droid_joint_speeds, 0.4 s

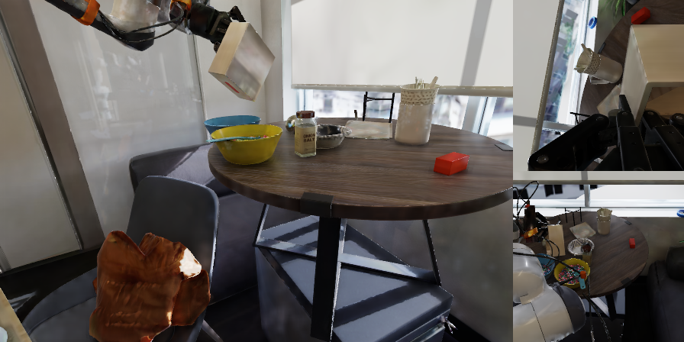R joints 10 6 -7 -98 -69 111 -19, 672 -174 274, 31 -86 -40, -55 19 -82, 6. Camera 80 -604 206, 74 56 -36, 58 -81 -6

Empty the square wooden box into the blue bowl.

[0.20, 0.31, 0.05, 0.01, -0.51, -0.28, 0.09, 1.00]
